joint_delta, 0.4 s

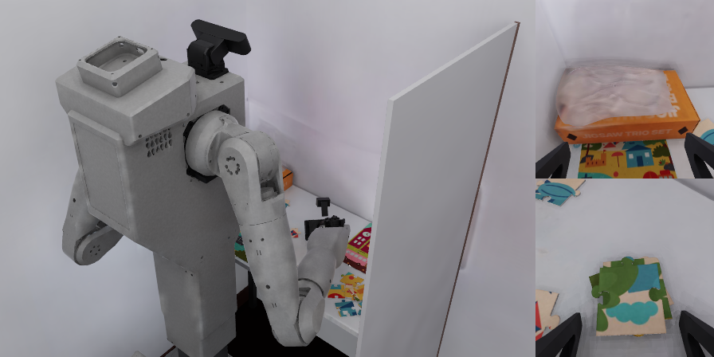R joints 11 -25 17 103 -4 -29 33, 473 -107 17, 49 62 -61, 75 -66 -6, 74. L joints -32 4 3 -127 3 26 0, 441 246 153, 93 0 -35, -1 -100 -2, 89. Camera -856 -979 1307, 64 52 -56, 64 -77 0

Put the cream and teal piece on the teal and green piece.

R488494514510504491516501 L498500500503500495500500
